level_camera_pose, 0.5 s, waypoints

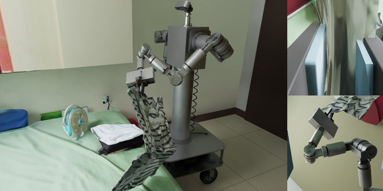R -28 489 1702, -3 -5 -100, 84 55 -6, 54. L -17 363 1037, -1 51 -86, -95 27 16, 12. Camera 923, 0 34 94, 100 0 0
R493622675497495400584555494054 L496591509499551414405527516012

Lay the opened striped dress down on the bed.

R493622676497495400583555495055 L500595505509556418402519502000
